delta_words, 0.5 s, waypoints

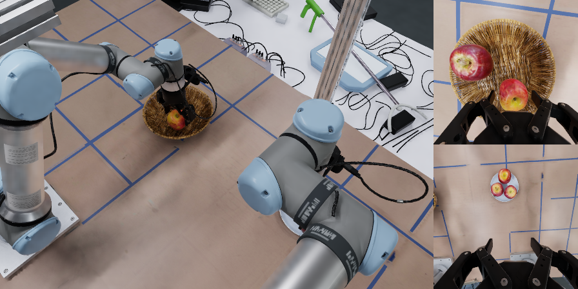R 151 762 340, -2 100 -5, 68 -2 -74, 88. L -138 1033 818, 0 100 -1, 80 -1 -60, 88. Camera 1087, 0 83 56, 100 0 0

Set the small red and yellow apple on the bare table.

L down 4 close 56
